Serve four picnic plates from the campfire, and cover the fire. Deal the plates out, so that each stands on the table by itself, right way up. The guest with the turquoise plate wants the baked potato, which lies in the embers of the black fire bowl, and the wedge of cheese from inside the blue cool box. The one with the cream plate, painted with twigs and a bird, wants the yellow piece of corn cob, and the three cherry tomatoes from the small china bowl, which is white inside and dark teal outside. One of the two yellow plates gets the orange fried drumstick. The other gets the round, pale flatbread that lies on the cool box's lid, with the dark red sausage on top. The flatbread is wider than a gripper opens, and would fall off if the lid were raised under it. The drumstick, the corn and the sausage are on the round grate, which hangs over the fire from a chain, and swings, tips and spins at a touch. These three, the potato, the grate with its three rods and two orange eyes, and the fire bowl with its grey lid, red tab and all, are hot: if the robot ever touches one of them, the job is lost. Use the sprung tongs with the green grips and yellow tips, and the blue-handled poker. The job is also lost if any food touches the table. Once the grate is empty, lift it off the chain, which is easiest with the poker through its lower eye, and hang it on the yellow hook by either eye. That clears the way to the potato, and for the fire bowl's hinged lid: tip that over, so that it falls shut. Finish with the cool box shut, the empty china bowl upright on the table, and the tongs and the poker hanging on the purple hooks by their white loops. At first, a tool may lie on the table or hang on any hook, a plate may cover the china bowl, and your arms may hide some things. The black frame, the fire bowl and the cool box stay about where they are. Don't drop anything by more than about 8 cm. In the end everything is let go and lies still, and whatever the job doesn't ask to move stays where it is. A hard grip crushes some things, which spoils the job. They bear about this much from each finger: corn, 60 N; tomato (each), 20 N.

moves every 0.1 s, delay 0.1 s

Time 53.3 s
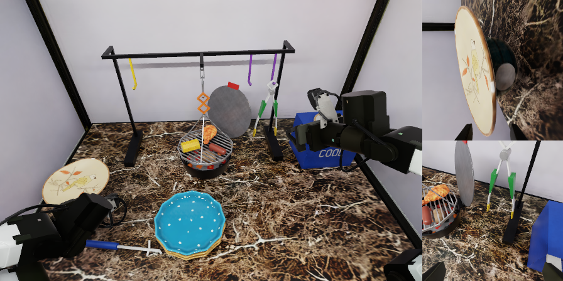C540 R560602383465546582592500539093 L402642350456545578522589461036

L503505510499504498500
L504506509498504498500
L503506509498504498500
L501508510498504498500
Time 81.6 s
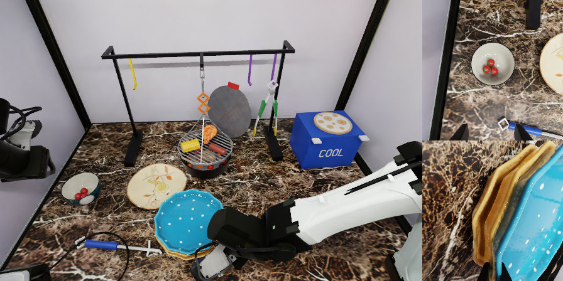C540 R499649328455578545445437555009 L393609352495586550599500511043

R558463530503515505493
R567474535504517505492
R568483538505519506492
R569490540506520505492
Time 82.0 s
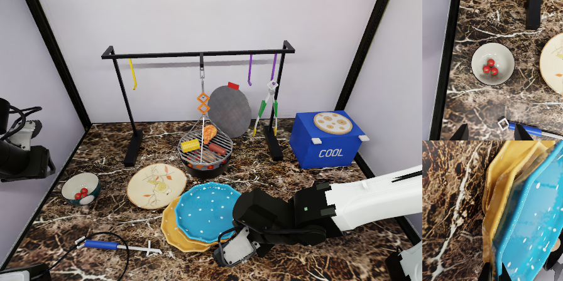C540 R515643332459580544447440560009 L393609352495586550599500511043

R567500540506521505492
R564507537506521504492
R552515531505518504492
R542521525504516504492
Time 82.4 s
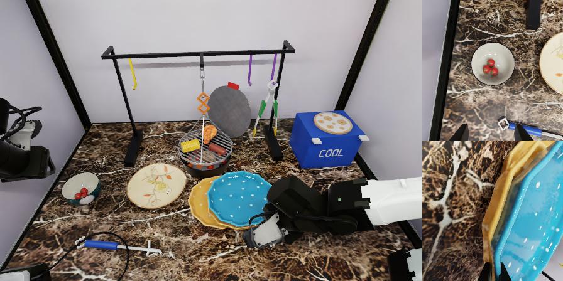C540 R534645341466579551456439566009 L393609352495586550599500511043

R527526517503512503492
R518530510502509502492
R515531504500507500492
R516532500498507498492
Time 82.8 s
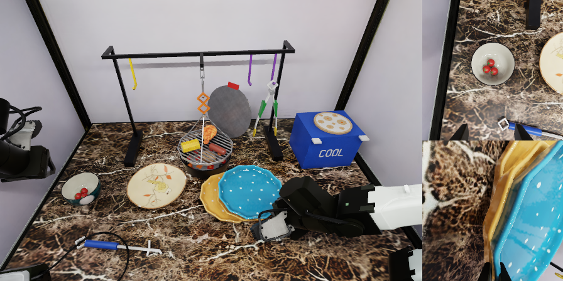C540 R539649346465574557464433565009 L393609352495586550599500511043

R518532497496506496492
R520534495495506495492
R523537492493505493492
R526540489491505491492
